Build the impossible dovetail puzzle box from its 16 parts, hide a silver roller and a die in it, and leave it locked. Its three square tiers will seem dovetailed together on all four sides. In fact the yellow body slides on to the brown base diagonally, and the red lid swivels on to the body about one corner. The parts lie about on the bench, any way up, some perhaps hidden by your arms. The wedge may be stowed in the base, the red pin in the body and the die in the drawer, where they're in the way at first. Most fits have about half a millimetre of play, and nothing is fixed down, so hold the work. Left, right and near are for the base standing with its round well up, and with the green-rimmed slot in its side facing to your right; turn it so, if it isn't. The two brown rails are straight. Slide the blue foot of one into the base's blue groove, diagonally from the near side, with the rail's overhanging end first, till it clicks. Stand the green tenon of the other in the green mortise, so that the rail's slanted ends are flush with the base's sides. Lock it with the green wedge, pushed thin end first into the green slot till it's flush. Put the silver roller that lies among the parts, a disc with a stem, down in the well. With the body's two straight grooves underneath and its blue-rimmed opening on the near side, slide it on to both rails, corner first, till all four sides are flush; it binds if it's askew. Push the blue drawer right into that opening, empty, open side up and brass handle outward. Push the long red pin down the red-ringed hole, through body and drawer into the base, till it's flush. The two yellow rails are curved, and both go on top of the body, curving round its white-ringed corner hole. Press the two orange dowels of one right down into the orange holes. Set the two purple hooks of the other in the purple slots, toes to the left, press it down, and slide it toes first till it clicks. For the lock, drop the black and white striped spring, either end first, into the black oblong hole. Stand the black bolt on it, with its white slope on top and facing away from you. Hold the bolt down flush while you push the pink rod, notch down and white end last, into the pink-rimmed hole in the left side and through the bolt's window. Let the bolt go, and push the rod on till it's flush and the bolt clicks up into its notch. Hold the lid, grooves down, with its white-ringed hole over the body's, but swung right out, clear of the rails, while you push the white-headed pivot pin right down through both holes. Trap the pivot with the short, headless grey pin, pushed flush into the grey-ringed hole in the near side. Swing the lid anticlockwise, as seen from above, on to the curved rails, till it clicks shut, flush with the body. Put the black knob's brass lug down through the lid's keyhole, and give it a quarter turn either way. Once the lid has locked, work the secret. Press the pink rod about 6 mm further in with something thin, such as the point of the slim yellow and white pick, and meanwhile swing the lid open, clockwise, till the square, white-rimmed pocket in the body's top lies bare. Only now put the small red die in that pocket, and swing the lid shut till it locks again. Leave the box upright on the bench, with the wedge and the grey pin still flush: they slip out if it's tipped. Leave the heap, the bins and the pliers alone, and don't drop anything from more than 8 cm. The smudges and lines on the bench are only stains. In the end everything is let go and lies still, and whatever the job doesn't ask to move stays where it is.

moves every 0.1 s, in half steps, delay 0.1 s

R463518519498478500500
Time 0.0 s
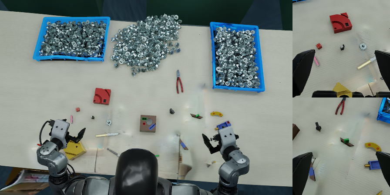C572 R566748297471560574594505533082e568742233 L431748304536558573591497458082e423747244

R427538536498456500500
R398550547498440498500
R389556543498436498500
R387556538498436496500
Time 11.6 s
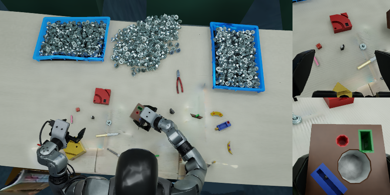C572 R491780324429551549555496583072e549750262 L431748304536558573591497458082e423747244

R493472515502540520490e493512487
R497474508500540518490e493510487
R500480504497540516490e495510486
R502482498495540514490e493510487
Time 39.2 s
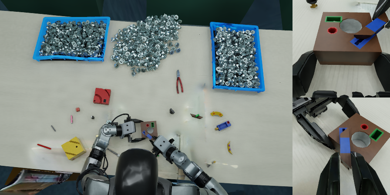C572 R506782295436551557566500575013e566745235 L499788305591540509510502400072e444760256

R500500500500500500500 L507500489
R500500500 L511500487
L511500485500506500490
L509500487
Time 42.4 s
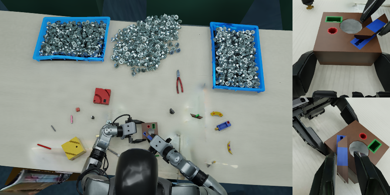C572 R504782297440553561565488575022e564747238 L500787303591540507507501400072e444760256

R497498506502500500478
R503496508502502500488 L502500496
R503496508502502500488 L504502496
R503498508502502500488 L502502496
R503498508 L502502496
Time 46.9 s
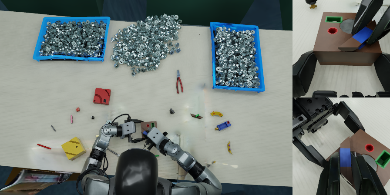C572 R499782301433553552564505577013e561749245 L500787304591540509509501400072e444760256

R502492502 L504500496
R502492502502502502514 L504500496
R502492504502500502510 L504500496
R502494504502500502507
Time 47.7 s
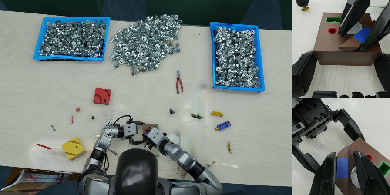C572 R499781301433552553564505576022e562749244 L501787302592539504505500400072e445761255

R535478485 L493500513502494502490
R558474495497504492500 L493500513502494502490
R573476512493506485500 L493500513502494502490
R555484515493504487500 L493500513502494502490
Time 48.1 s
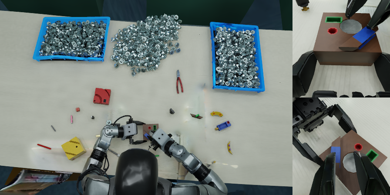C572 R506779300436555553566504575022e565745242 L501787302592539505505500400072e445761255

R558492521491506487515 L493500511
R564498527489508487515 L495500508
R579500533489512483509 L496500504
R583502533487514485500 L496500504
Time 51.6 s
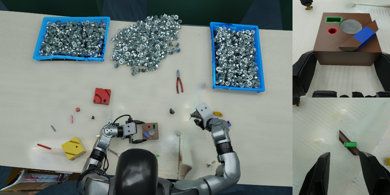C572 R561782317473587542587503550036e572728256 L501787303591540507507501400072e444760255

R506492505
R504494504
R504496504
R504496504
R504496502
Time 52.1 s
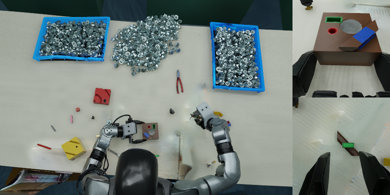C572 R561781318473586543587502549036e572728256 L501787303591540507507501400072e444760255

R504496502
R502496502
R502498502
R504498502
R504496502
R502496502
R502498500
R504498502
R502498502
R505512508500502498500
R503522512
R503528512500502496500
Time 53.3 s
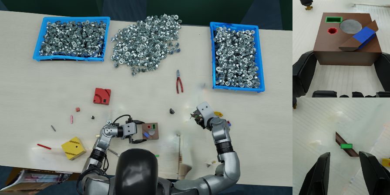C572 R561782319474586543587502549036e571728257 L501787303591540507507501400072e444760255

R503526510
R503522510
R501518508
R500512504500500496500
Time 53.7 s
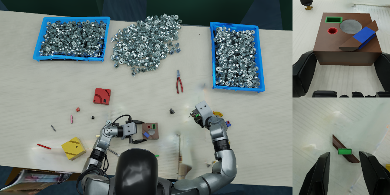C572 R561786321475586544588501548036e570730259 L501787303591540507507501400072e444760255

R498512504
R499512506
R497514508
R499512506
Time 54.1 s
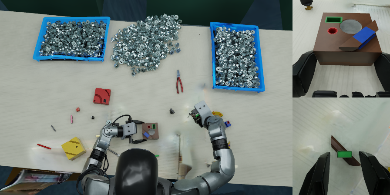C572 R561788321476587543588500548036e569732260 L501787303591540507507501400072e444760255

R498508504
hold
hold
hold
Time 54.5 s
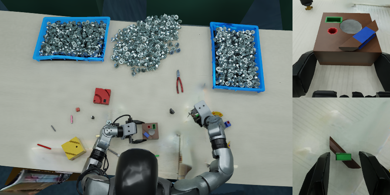C572 R561789322476587544588500548036e568732261 L501787303591540507507501400072e444760255

hold
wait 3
R498500500
R496500498500500502500
R498500498500500502464
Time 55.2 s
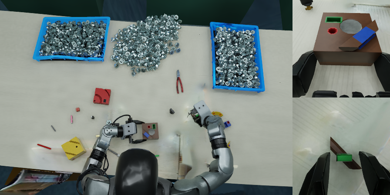C572 R561789322476587543588500548036e568732261 L501787303591540507507501400072e444760255

R498500500500500502464
R498500500500500502477
R500500498498500502483
R500500498498500502483
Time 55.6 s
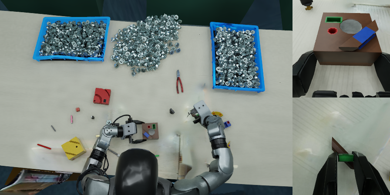C572 R561789322476587544587500548018e568732261 L501787303591540507507501400072e444760255

R500500498498500500483
hold
hold
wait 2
L500500500500500500514
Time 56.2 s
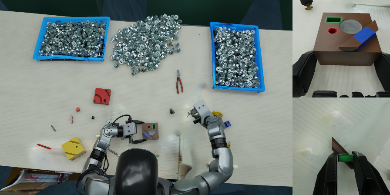C572 R561789322476587543587501549018e568732261 L501787303591540507507501400072e444760255

L500500500500500500510
L500500500500500500509
L498506498
L498504498
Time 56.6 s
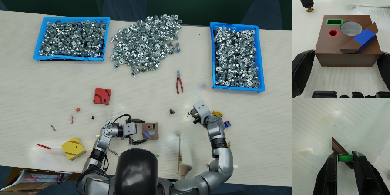C572 R560789322475587543587501549018e568732261 L501787303592539507507502400081e444760255

L498504498
L498504498
L476494498
L453484496
L438474497
L440470499
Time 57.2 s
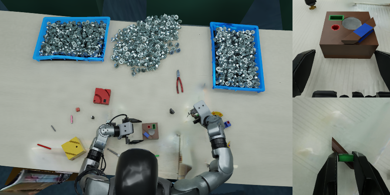C572 R560789322475587543587501549018e568732261 L496785303591540508507503400081e442759255

L454464520521502508500
L465460537542502517500
L480452554564506525500
L487446563573506528500
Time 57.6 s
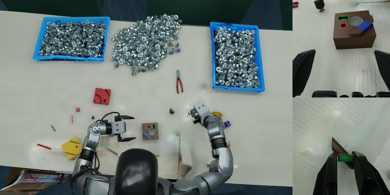C572 R560789322476587543587501549018e568732261 L488779307589543512505518402081e437757255

R498476500 L495438561576510526460
R496452498 L499434554576512526460
R473438488496500520490 L504428544578516524466
R448440480489498541490 L507424536578516522486
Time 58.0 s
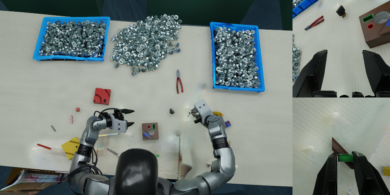C572 R561785321476587542587501549018e569730261 L488767317584547528493559420043e435754260

R423446470483494562490 L512422523576520520495
R411450465478494572490 L515420515576524520500
R404450462476494578490 L518422502574528520500
R404448462476496578490 L519426492572530520500
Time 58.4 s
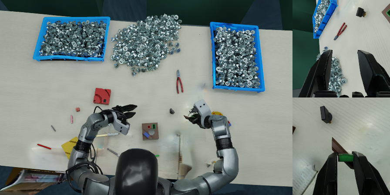C572 R547775315443576530578539549018e570728260 L492751320584540537474589462034e434750265

R402446460477494580490 L520434480570534520500
R404448460477494580490 L520440472568536520500
R404446460477496582490 L519454460564540523500
R406444460477496580490 L516462450562544525500
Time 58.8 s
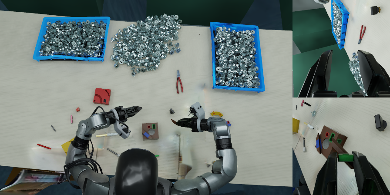C572 R532768309416551520554572544018e569730260 L495741316587535534462592503034e433746269

R408440462477496580490 L509478443558548527500
R408438462477494580490 L503488438555548532500
R408440462477494582490 L490506435549550536500
R410440461479494582490 L482516431546550540500
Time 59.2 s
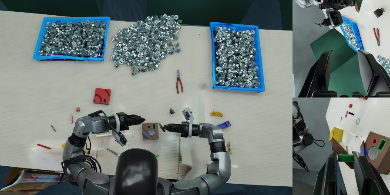C572 R516760302402511514515594532018e566738258 L497737305589540520455576546034e431741272

R425444468482496572490 L471526442534544541500
R438450473483496562490 L466530451525538538500
R456462482488498543490 L471522464514528529500
R467472485491498533490 L480516474510520519500
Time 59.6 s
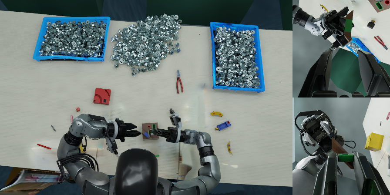C572 R504752297404474512477595521018e560746255 L493741295581558508455553572034e428735274

R481482490494498521490 L487508487505510512500
R487486493495500516490 L492506495502504506500
R492492495497500510490 L494502502
R494494495499500508490 L496500504e494490497
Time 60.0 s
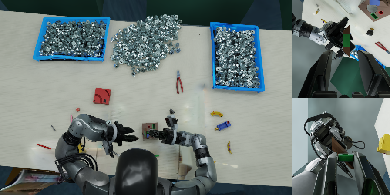C572 R501750295407465513467593518018e558749254 L491743292577564504458546578034e427733274

R496494496499500506490 L497498506e494490497
R496494496499498506490 L497500510
R496494496499498506490 L501498510
R496494496499498506490 L499498510
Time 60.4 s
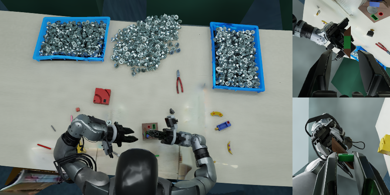C572 R501749295408464513467593518018e558749254 L491743291577564503459546579034e427732274

R496496496 L499498510
R496496496 L499496510
R496496496 L499496510
R498496496 L499496510
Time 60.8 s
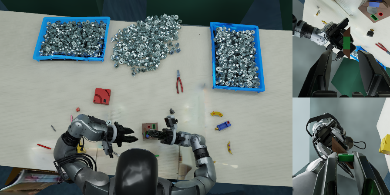C572 R500749295408463513466592518018e557749254 L491743291577564503459546579034e427732274

R498496498 L499498510
R498496498 L499498510
R498498498 L499498508
R498496498 L499498508
R498498498 L501498508
R496498498 L501498506
R496498498 L499498506
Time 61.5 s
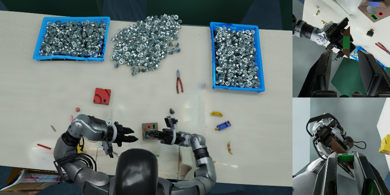C572 R500749295408463513466592518018e557749254 L491743291577564503458546578034e427732274

R496496498 L499498506
R498498498 L499498506
R498496498 L499498506
R498498498 L499498508
R498498498 L499498506
R498498498 L499498506
R498498498 L499498506
R498498498 L499498506
L499498506
L499498506
L499498506
L513508509500496500493
L525516512498494500493
L527520514498494502500
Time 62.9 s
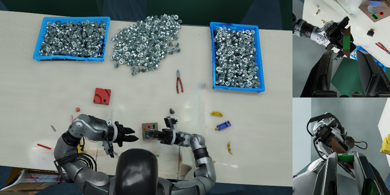C572 R500749295408462513465592517018e557749254 L492743292577564503458547578029e427732274

L523518512500494502500
L519516510
L517514511
L511512509e500496502
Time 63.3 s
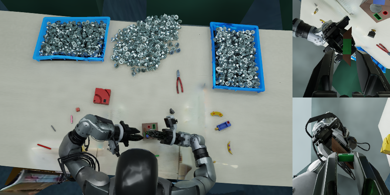C572 R500749295408462513464592517018e557749254 L496746293577564504457546578027e430735276

L509510509e496492500
L507510507
L511508507
L511508507
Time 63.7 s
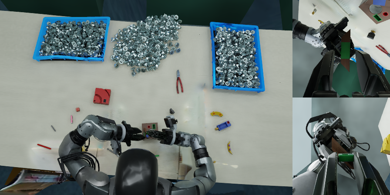C572 R500749295408462513464592517018e557749254 L498748293576564505456546577027e430734276

L509508507
L504504506
L501502506
L499502506
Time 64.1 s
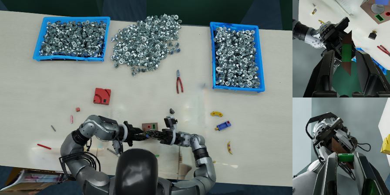C572 R500749295408462513464592517018e557749254 L499749293577564504457546577027e431735277

L499502506
L499500506
L499500506
L499500506
L499500506
L499500506
L499500506
L499500506
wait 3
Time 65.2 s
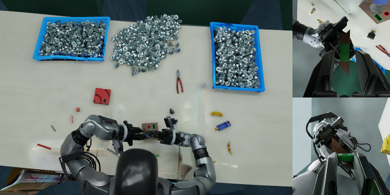C572 R500749295408462513464592517018e557749254 L499749294576564505456546577027e431735277

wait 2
L500500498500500498500
L500500498502500496500
L502498498502502496472
L502496498504502498472
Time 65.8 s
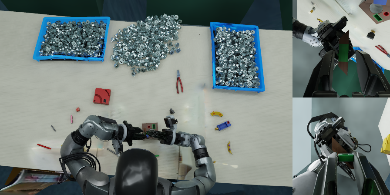C572 R500749295408462513464592517018e557749254 L499749294577563505456547577021e431736276

L500500500502500500486
L500500500502500500488
L500500502502500500488
L500500502502500500488
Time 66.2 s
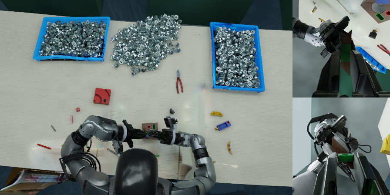C572 R500749295408462513464592517018e557749254 L499749293578562505457547577012e431737276

hold
hold
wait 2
R500500500500500500514
R500500500500500500514
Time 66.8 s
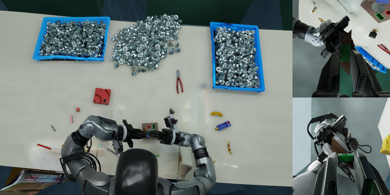C572 R500749295408462513464592517018e557749254 L499749294578562505458547577012e431737276

R500500500500500500512
hold
hold
hold
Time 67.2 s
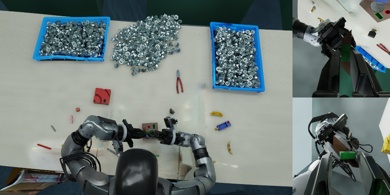C572 R500749295409462512464592517030e557749254 L499749294578562506457546577012e431737276

hold
R514506499
R526510498
R532516495
R522516496
R518514496
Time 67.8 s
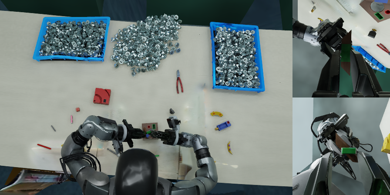C572 R504749295409461513463591517030e559748254 L499749294578562506457546577012e431737276

R518512496
R518514498
R516512499
R516512499
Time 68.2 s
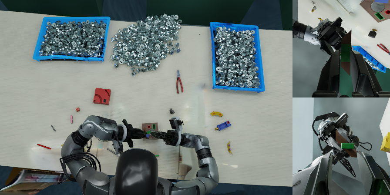C572 R506751294409460513463591517030e559748254 L499749294578562506457546577012e431737276

R516510499
R516510499
R510508499
R506506499
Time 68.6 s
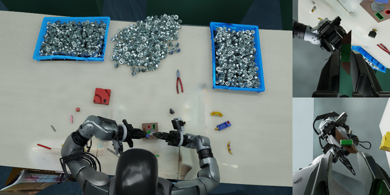C572 R509752294409460513463591517030e560747254 L499749294578562506457546577012e431737276

R504504500
R504504500
R502504500
R502506500
R502506500
R502506500
R502504500
R502504502
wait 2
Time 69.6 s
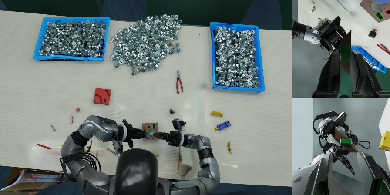C572 R509752294409461513463591517030e560747254 L499749294578562506457547577012e431737276

hold
hold
R516500499511502485500 L471494510483482509490
R532498497522502474500 L444490521465462517490
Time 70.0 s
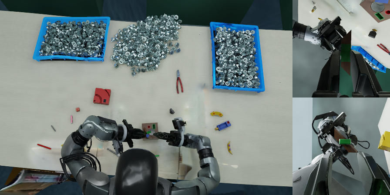C572 R509753294408462513465592517030e561746254 L499749294577563506456547577012e431735276

R540496499539504459500 L440490529452450522490
R538494501546504452500 L458496524445448517490
R538496503552502445500 L476508522443446519490
R539498507552502445500 L484518521444444521490
